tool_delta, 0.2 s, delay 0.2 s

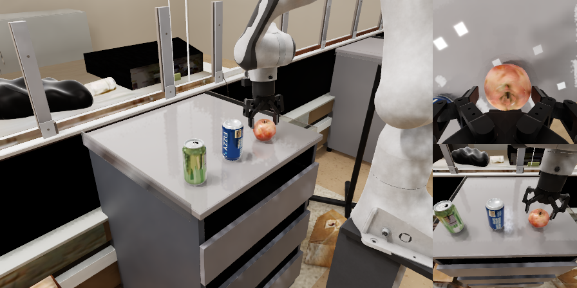R 164 488 1033, 5 99 -16, 93 1 36, 85. Camera 545, 0 48 88, 100 0 0

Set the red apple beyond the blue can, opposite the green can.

R489503412499499501501
